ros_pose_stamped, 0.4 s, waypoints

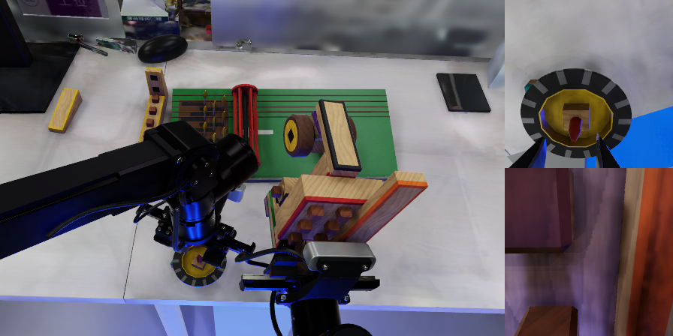R 272 -70 194, 99 14 8, 16 -97 -21, 31. L 272 74 74, 0 1 -100, -32 -95 0, 33. Camera -1 -2 701, 57 1 -82, 8 -100 4
right_pose: {position: {x: 0.2717, y: -0.0704, z: 0.1935}, orientation: {x: -0.677, y: 0.022, z: -0.724, w: 0.129}}
right_gripper: {position: 0.0312}
left_pose: {position: {x: 0.2719, y: 0.0745, z: 0.0739}, orientation: {x: -0.987, y: 0.161, z: 0.002, w: 0.002}}
left_gripper: {position: 0.0327}

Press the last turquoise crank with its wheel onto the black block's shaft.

right_pose: {position: {x: 0.2714, y: -0.0701, z: 0.1939}, orientation: {x: -0.677, y: 0.024, z: -0.725, w: 0.129}}
right_gripper: {position: 0.0000}
left_pose: {position: {x: 0.2735, y: 0.0728, z: 0.0505}, orientation: {x: -0.986, y: 0.164, z: -0.001, w: -0.001}}
left_gripper: {position: 0.0320}
